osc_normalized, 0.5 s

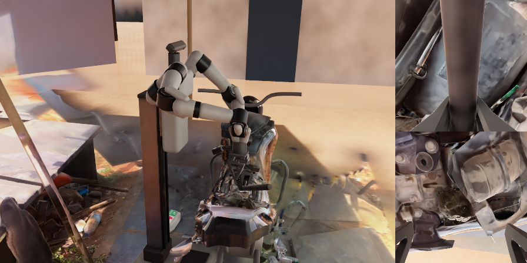R 435 -363 1021, 0 -17 -99, 0 99 -17, 89. L 419 -119 822, 9 -58 -81, -77 -56 32, 24. Base. Camera 666 -1638 1674, -28 90 -34, 95 30 0

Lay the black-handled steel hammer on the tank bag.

[0.000, 0.000, 0.000, 0.000, 0.000, 0.000, -1.00, -0.085, 0.253, 0.424, 0.142, -0.065, -0.156, 0.78, 0.000, 0.000, 0.000]
